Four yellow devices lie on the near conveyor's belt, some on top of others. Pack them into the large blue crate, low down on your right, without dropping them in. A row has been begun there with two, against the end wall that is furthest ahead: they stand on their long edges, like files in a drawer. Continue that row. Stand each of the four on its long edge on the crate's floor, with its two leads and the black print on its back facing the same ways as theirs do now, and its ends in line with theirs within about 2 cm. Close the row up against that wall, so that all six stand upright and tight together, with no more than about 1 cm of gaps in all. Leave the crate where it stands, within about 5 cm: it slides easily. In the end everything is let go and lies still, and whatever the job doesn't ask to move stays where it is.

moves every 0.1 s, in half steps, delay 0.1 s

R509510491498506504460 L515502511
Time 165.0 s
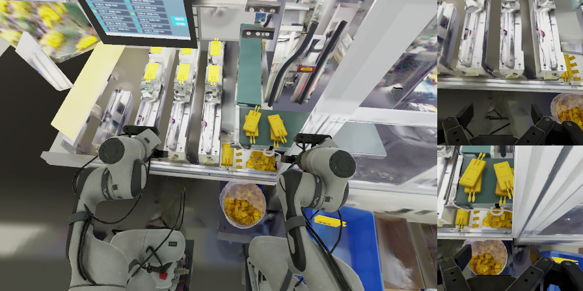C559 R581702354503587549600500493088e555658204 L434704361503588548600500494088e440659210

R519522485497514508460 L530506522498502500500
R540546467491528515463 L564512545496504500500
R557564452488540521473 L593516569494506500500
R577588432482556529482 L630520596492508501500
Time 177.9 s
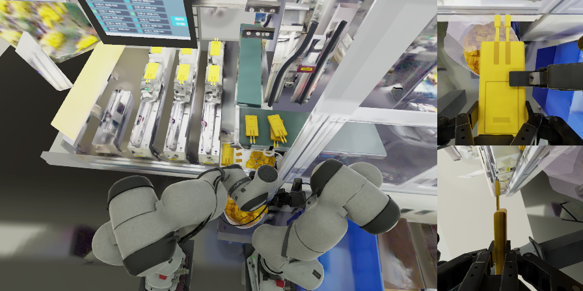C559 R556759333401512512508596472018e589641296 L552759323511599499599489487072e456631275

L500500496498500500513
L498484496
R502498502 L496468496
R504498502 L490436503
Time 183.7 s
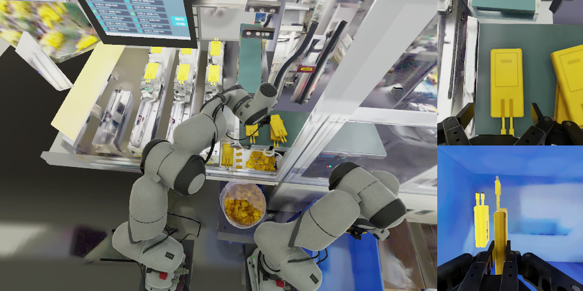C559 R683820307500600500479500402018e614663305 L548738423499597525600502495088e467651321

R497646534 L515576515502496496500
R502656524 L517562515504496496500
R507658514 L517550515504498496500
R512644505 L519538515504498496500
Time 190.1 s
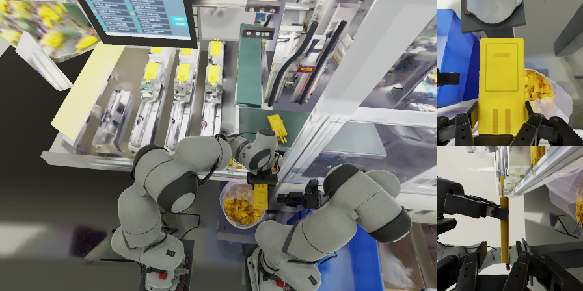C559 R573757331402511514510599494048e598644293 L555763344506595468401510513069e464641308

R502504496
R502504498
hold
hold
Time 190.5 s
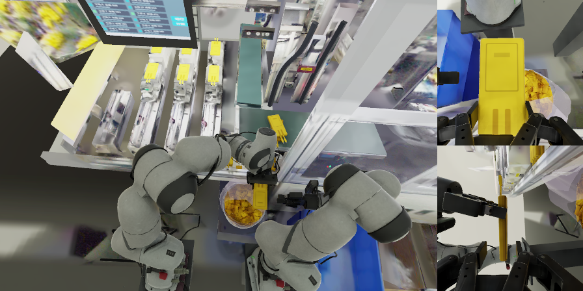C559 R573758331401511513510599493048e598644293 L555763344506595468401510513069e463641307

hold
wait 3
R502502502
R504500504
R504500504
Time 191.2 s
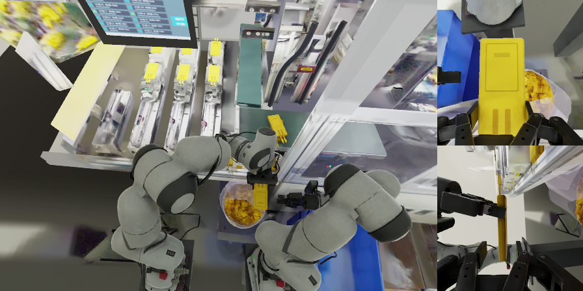C559 R573758330401511513510599493048e599644293 L555763344506594468401510513069e463641307

R504500504
hold
hold
hold
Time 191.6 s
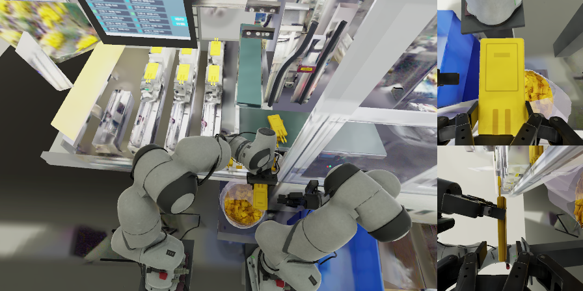C559 R574758331401511513510599493048e599644294 L555763344506594468401510513069e463641307

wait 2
R482496501
R468496504
R440496507
R419498510
R413500511500502500500
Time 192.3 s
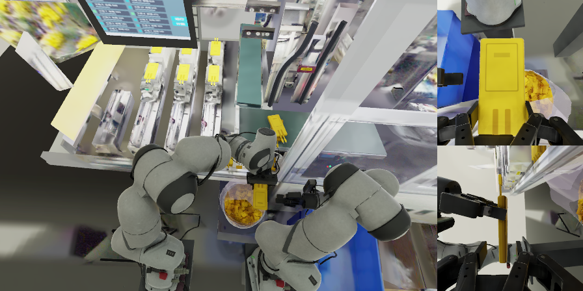C559 R570758331401509511509599494048e598645294 L555763344506594468401510513069e463641307

R417500510
R432498509500504496500
R446496508500506494500
R464494507500508494500
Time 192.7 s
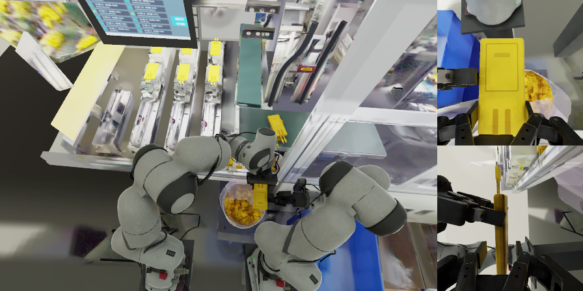C559 R560759332401507509506600494048e596644296 L555763344506594468401510513069e463641307

R476494504500508494500
R484494503500508494500
R488494503500508494500
R490496505500506494500
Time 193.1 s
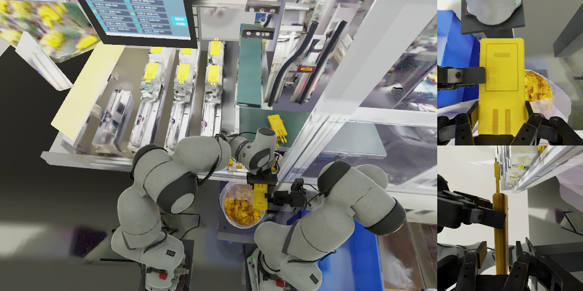C559 R558759332401507509506600494048e595643296 L555763344506594468401510513069e463641307

R490496505500506494500
R490494503500506494460
R492494501500504496460
R494496500500502496460
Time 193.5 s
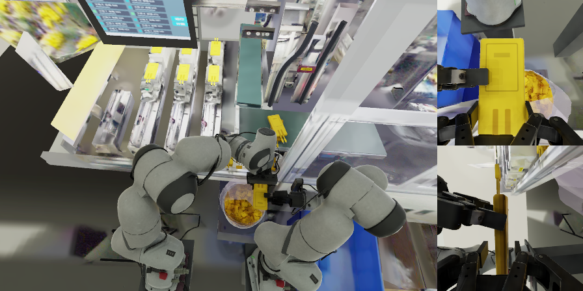C559 R557759333401509512508599494040e594642295 L555763344506594468401510513069e463641307

R498498500500500498465
R500500502498500500474
R498496502498500504482
R498496500498500504482 L502502500500500500519
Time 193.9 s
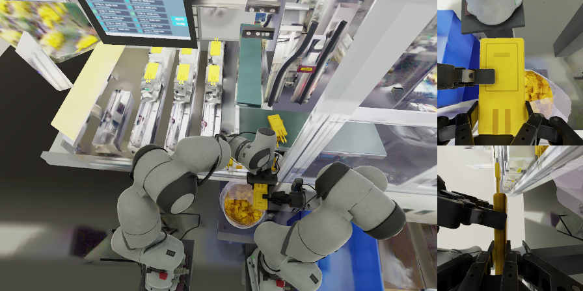C559 R556759333401511513511599494018e592641294 L555763344506594468401510512069e463640307

R498496500498500504482 L502502500500500500519
R498496500 L502500500500500500519
R500496500 L502500500500500500512
R502496502 L500484506
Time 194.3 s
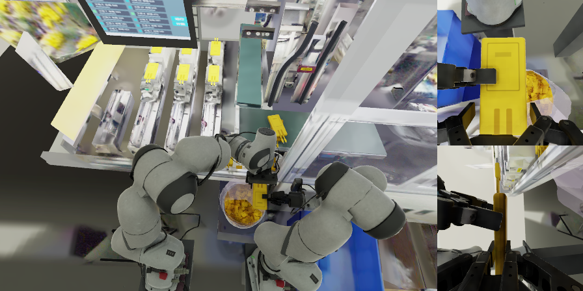C559 R556759333401511512510599494018e592641294 L555763344506594468401510512086e463640307

R504496502 L499468510
R504498502 L494434523502496500500
R504500502 L484406529500492502500
R522498500 L460388531501470508500
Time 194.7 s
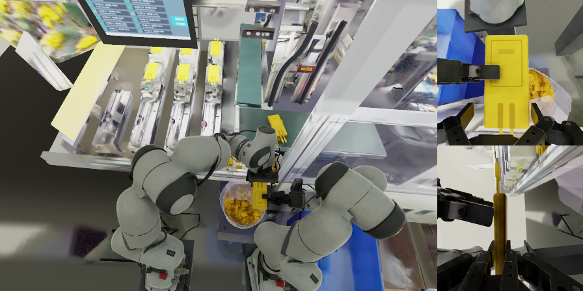C559 R556758333401510513509599493018e592641294 L556759346508595469401512511088e462640306

R538498497 L440384531501450514500
R578496492 L424388528501430518500
R611494484498498498490 L413396523502418520500
R654500472483498487490 L415410522502412520500
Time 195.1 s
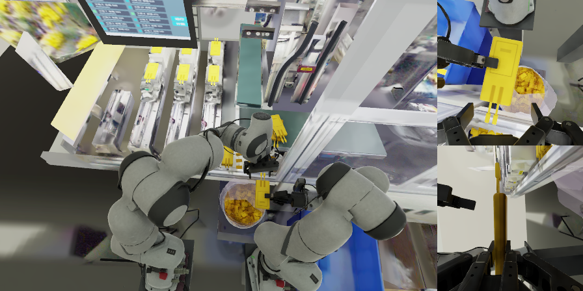C559 R560757333401510514509599493018e593641293 L550743352512595472401508488088e458635297

R682508464468500478490 L420422524502410520500
R685518458449506466490 L434438531502408520500
R675524455439510457490 L447448536500406520500
R659530454432516451490 L459460543499406518500
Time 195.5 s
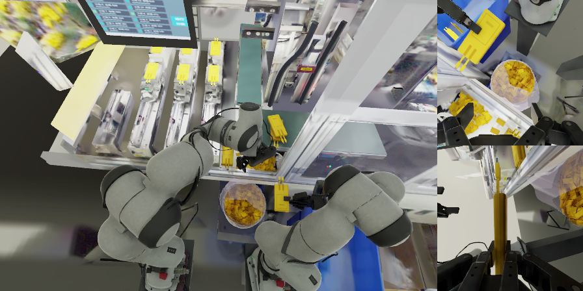C559 R585758329404523515519595477018e596642290 L541731359515597481416503446088e454632286

R647534455430520445490 L470470550499406516500
R643532455429526441490 L479476562499406516500
R643530455431530441490 L487480573501406514500
R643530455433536439490 L498482580503406512500
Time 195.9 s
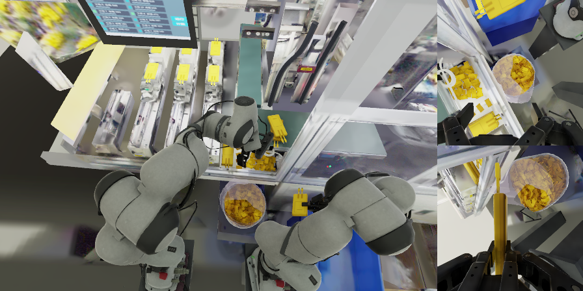C559 R607763322414549513534575443018e594639286 L537726366516598488449498414088e453631283

R645530455437540439490 L506484584503404510500
R647530455441544438490 L517490587503404508500
R647528455445548438490 L525494588500406504500
R645532455451552438490 L533500590500406502500
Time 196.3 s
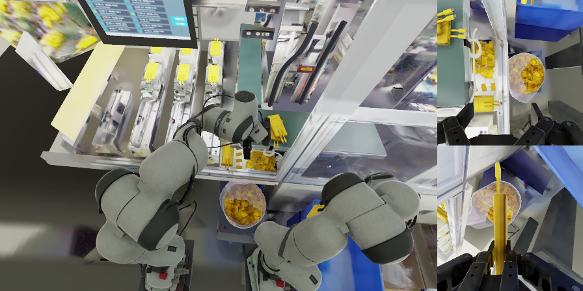C559 R628768316434574510534541416018e589636282 L537722376516599498494499400088e453631285

R643534455455556437490 L539504589498406500500
R639548453461558437490 L551508588498406498500
R637558454465560436490 L561510586498406496500
R633588456471560438490 L575514585498406494500
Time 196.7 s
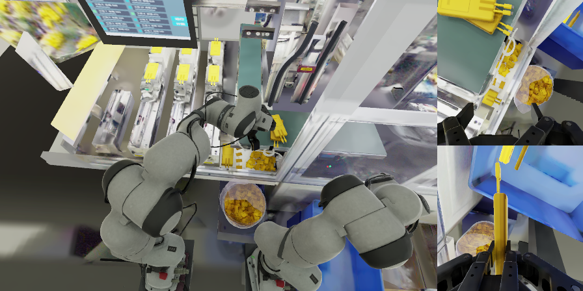C559 R650774310461592506513512402018e588635280 L541721388515599507540500408088e455633293

R629614458475558440490 L583518586498406494500
R608652464480548449490 L597526589497404492500
R588682469485538459490 L607532590497404490500
R561700481490522473490 L619540591497404490500
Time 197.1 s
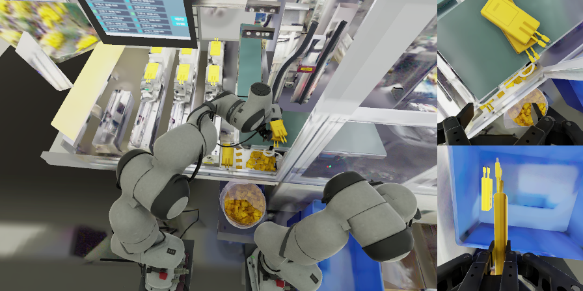C559 R667789305490599504484502401018e593639285 L550722397514598513577498436088e459638303

R541710489491510483490 L625544593497404490500
R532692496495500490490 L625546593497406490500
R532670500497494492490 L621548591497408490500
R534628501500492494490 L605544582497416492500
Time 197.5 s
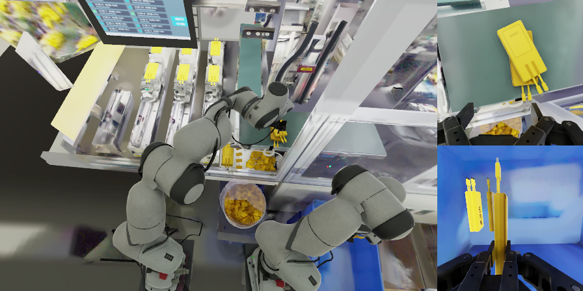C559 R669816302497600500474499404018e609653296 L567726408514597519597491477088e469647315

R534592503502492494490 L590540575498426494500
R533552508504492494490 L567532561500442496500
R529526510504492494490 L548526551500456498500
R523510510504490494490 L525520536500472502500
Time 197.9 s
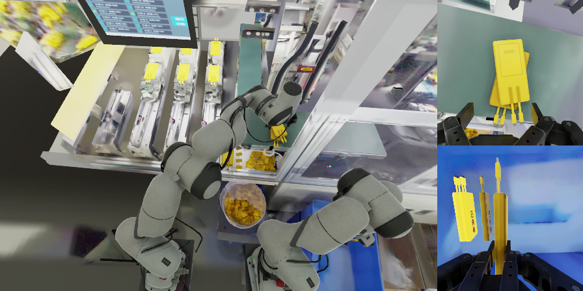C559 R670830302497600499473498404018e619664299 L580730416513597522598485510088e481660322

R519504509504490494490 L510516527500482504500
R515502507504490494490 L500514520500488506500
R512504505502492494490 L495514514500490506500
R510504501502494496490 L493514511500492506500
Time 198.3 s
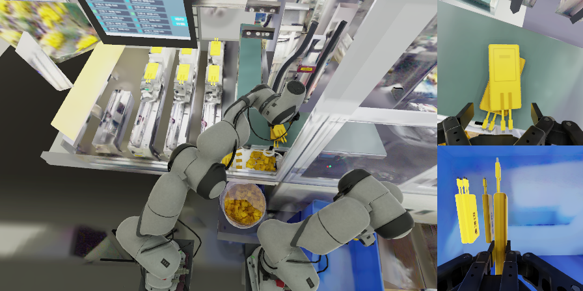C559 R672830303498600500474499403018e620665299 L584730419513597523597483517088e484665324

R508504499 L493516509501492508500
R504504500 L494516506500494506500
R502504500 L498512504
L500506502
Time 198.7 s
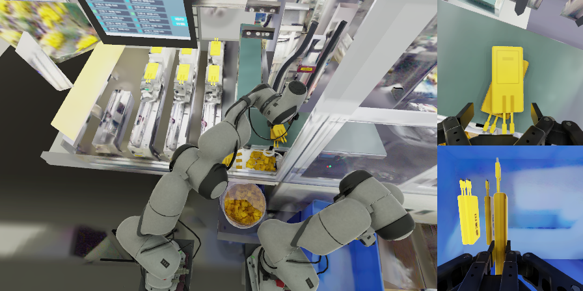C559 R673830303499600500477500403018e620666298 L583731419510597523597486520088e485666325

hold
hold
L498496500
hold
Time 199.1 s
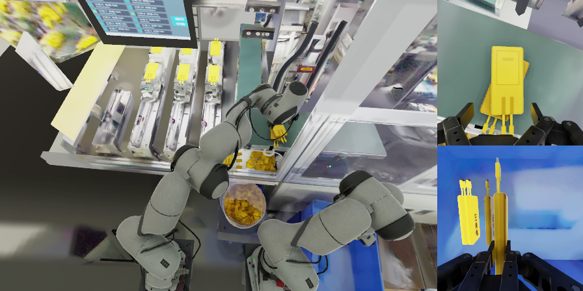C559 R673831303499600500477500403018e621666298 L583732420509597523597486520088e486668325

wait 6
R500516500 L504518502
R500536500 L513534507
R500576500 L519560513
R502612500 L528580520
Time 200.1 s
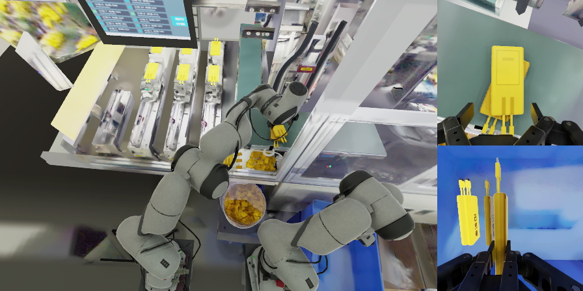C559 R673832303499600500476500403018e622668298 L583734420508597523597487520088e487668325

R504638500 L528574520
R506652498 L528562522
R508632497 L524546520504500494500
R512608501 L519532519504498494500
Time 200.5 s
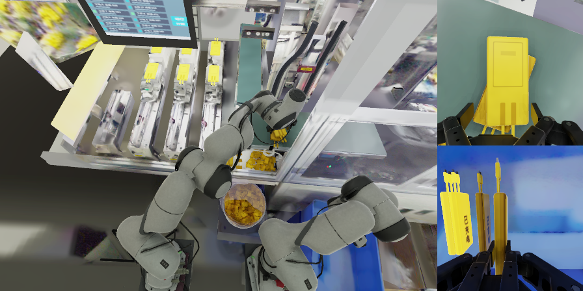C559 R672849303499600499476499403018e629680299 L584745420507598521597489520088e489673327

R514578503 L515516517504498494500
R515556507 L515506515504498494500
R513542507 L517502515506500494500
R508536505 L517500513506500494500
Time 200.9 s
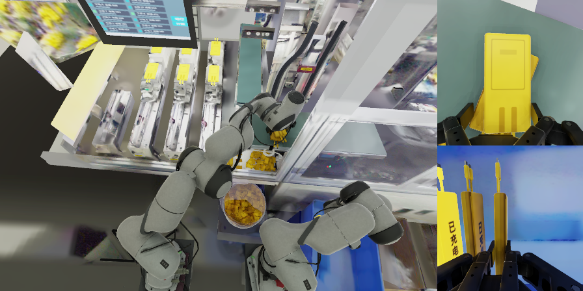C559 R672861302499600499476499403018e633692299 L584748421506598521597489520088e489675328

R506526504 L517500513506500494500
R504518502 L515502513504500496500
R502510500 L511502509504498496460
R502506500 L509504507502498498460
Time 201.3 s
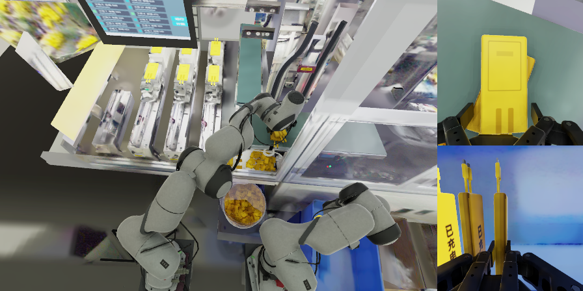C559 R673864303499600499476499403018e634696299 L585748421508597522597487520087e489675328

R502504500500496498514 L506502506502500498460
R500500500500500500512 L500500500500500500460
R500500500500500500512 L500500500500500500460
L500500500500500500460
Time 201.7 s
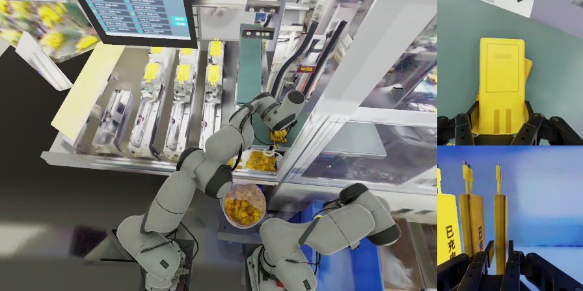C559 R674864303500600500476500403028e634696298 L586747422509597523597487520070e490675328

L500500500500500500460
R496500500
R496500500
R496486500 L500486500
R496470498 L498472498
R496438498500500502518 L477454488
R494404498500500502518 L456438475
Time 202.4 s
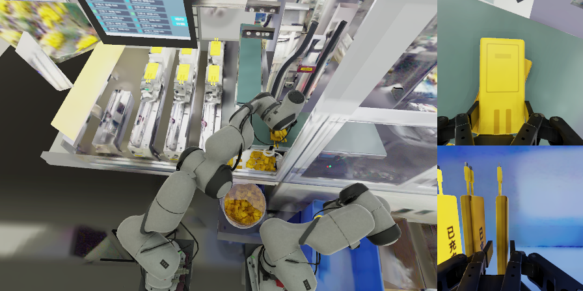C559 R674863303500600500476500403032e634695298 L586746422509597523597486520070e489674327

R490362497500500502515 L431432463
R483330493498500504506 L412430451
R475310494498500506500 L414442448
R467298494499500508500 L424456448
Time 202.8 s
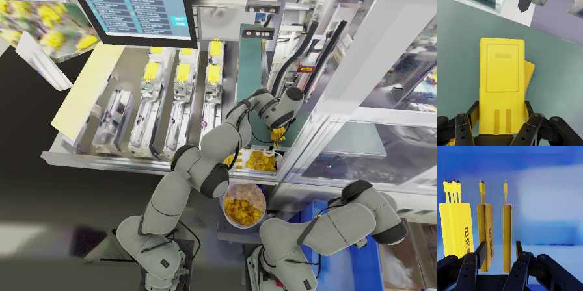C559 R678849303503600500477501403048e630683298 L581739421508597525597486520070e485667325

R462316497499502508500 L446472454
R458336495499504508500 L467486460
R455378493498504506500 L481492467
R457410491496504506500 L488494473
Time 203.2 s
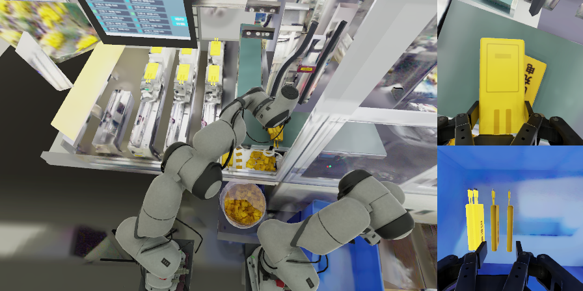C559 R679826304502600501478502403048e619664298 L574735418507597524597488521070e480659322

R459446489496504506500 L490492477
R465468491496504506500 L490488479
R469482492496504506500 L491486481
R473486494498504506500 L491490485
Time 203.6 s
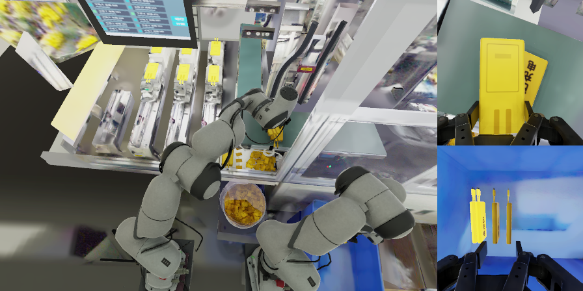C559 R677818304502600501477501403048e613658298 L573735417508597524597487521070e479657321

R478486496498502506500 L495496490
R480484496498502506500 L498502496
R482484497 L502506500
R488486499 L504506504
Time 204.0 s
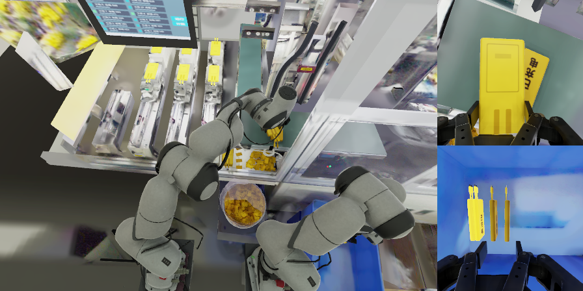C559 R675818303500600500477500403048e613657298 L572733415509597523597487521070e477655320

R492490501 L504504506
R496496500 L504502506
L504500506
R502504500 L504500506
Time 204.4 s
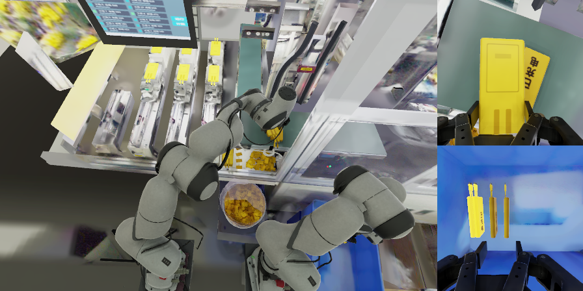C559 R673816303499600500476500403048e611655297 L572734414509597523597487520070e477655320

R504504500 L504502506
R504504500 L504502506
R504504500 L504500506
R504504500 L504500506
R504504500 L504500504
R504504500 L504502504
R504504500
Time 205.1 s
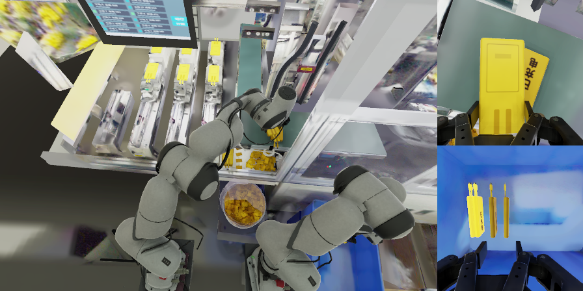C559 R673816303499600500476500403048e611655297 L572734415509597523597486520070e477655320

R504504500
R504504500
R504504500
R504504500 L500498496
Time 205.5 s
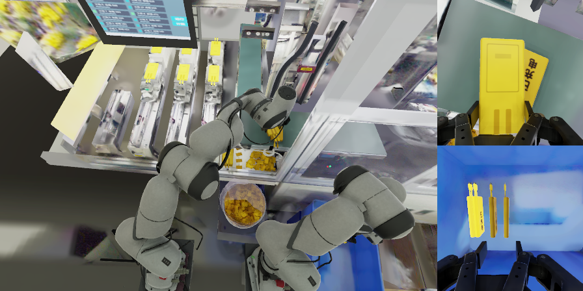C559 R673816303499600500476500403048e611655297 L573734416509597523597486520070e478656320

R504504500 L500498496
R504504500 L500498496
R504502502 L498500496
R504502502 L498500496
L498500496
L496500498
L496500498
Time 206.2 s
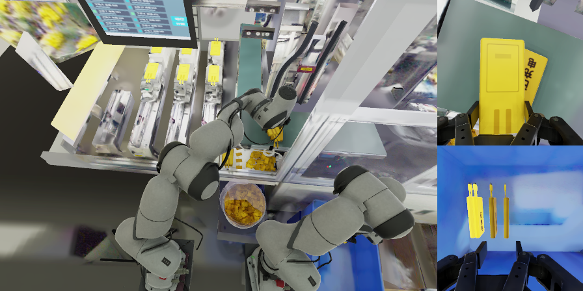C559 R674817303499600500476499403048e611655297 L573734415509597523597486520070e478656320

L496500498
L496500498
R500482500 L485498493500508502490
R500464500 L477496486498516504490
R490426503500496502500 L454490471498532506490
R479390508503494508500 L433486459499546508490
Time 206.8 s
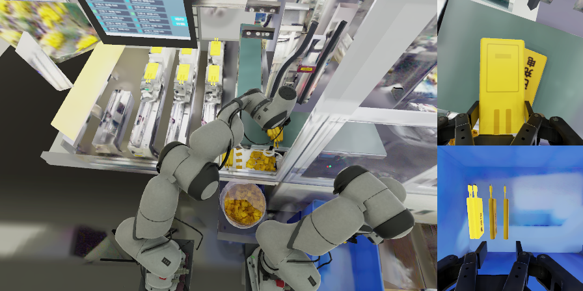C559 R675816302500600499477499403048e610654297 L573734415509597522598487515070e477655320

R444354522506480522500 L405478441499562510490
R408330531511466535500 L388472430501576512490
R372340536518454547500 L378468421503584510490
R354360537524444554500 L373470415503590510490
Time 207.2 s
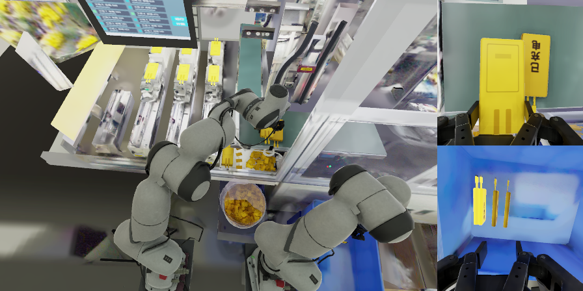C559 R671799305488599499489498401048e602646293 L563732409510598517599493485070e470648316

R346392536530438556500 L377476413505592508490
R348418534534436558500 L381482413505592508490
R356434537538436555500 L395492414506592506490
R363440542544440557500 L407498417506592506490
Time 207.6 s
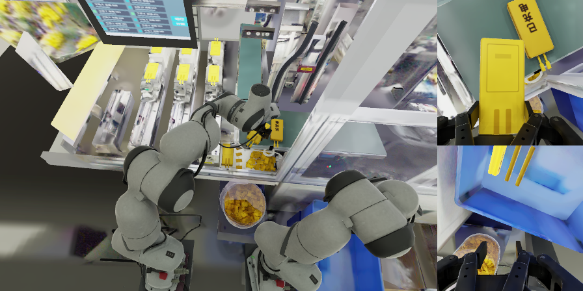C559 R650784309460591503517511402048e594639285 L547728399512599510581496442070e460639305

R369442550552444556500 L424506420506592506490
R372440554556448556500 L436512423506592504490
R376442554560452556500 L446518424504592502490
R378446553564456555500 L454520425504592502490
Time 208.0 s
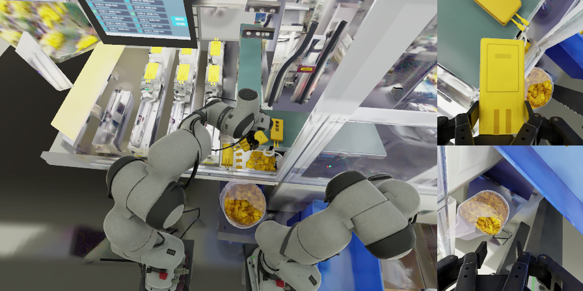C559 R629775314434574506537540416048e594639285 L537729388513599503545497411070e455634294

R380448555568460557500 L461524429502592500490
R380448555570464557500 L466526428502590500490
R382448555572470557500 L472530428500590500490
R382446555574474555500 L476532428498592498490
